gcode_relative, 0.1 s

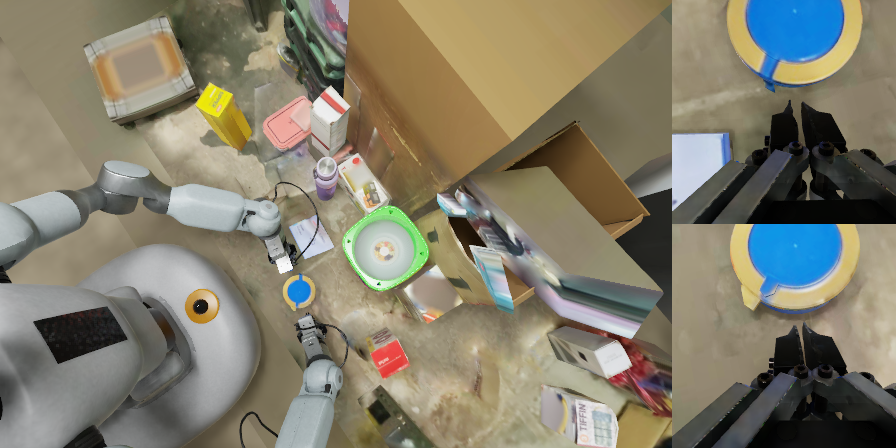R 314 -192 53, 14 53 -84, 97 -25 0, 4. L 355 -38 52, -11 -45 -89, -97 25 -1, 6. Camera 434 -171 1361, 10 13 -99, 81 -59 1

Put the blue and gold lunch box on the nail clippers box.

T1 G91 G1 X-0.3 Y2.7 Z-9.3 A0.0 B0.0 C0.0 S4.2
T2 G91 G1 X-0.2 Y-1.1 Z-8.5 A0.0 B0.0 C0.0 S6.0
